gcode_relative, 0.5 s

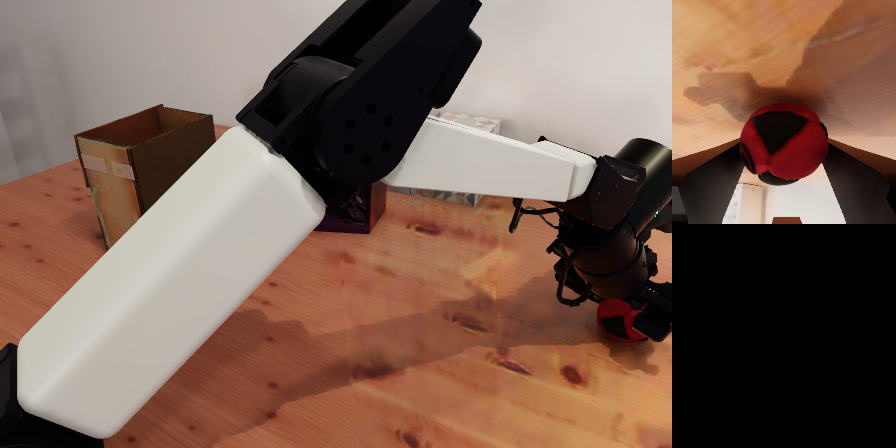R 525 -307 22, 52 -31 -79, 51 86 0, 54. Camera -57 -273 394, 75 46 -47, 52 -85 0

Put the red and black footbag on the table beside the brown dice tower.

G91 G1 X0.9 Y0.8 Z0.4 A-0.3 B0.1 C0.4 S12.4
